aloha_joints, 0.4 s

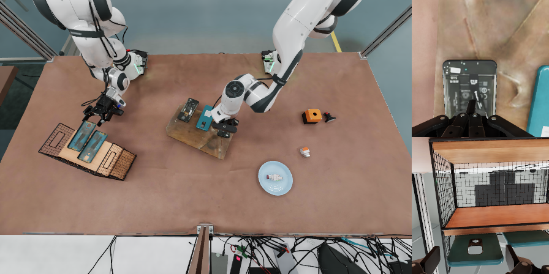R joints 33 32 -18 -167 -143 74 21, 456 -604 156, 95 -29 11, 28 96 2, 88. L joints -25 27 -18 -117 11 141 -33, 435 127 80, -4 -1 -100, -29 -96 2, 0. Camera 824 30 934, -35 -2 -94, 0 100 -2
[-0.438, 0.470, -0.319, -2.040, 0.189, 2.455, -0.578, 0.00, 0.583, 0.564, -0.320, -2.910, -2.496, 1.291, 0.364, 0.99]

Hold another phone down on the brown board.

[-0.471, 0.480, -0.291, -2.042, 0.237, 2.480, -0.628, 0.00, 0.586, 0.573, -0.327, -2.886, -2.495, 1.297, 0.342, 1.00]
